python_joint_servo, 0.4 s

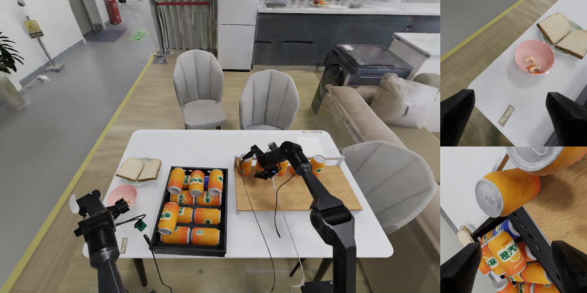R joints 16 124 -122 30 66 50, 499 -61 186, 29 54 -79, -58 -56 -60, 77. L joints 35 62 -50 5 42 -10, 241 464 229, 50 43 -75, 65 -76 -1, 83. Camera -82 75 895, 70 0 -71, 1 -100 1
right.servo_j([0.276, 2.168, -2.124, 0.532, 1.144, 0.875])
right.gripper.move(0.077)
left.servo_j([0.615, 1.084, -0.871, 0.095, 0.731, -0.175])
left.gripper.move(0.083)

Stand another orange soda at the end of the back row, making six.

right.servo_j([0.438, 2.247, -2.237, 0.405, 1.151, 0.747])
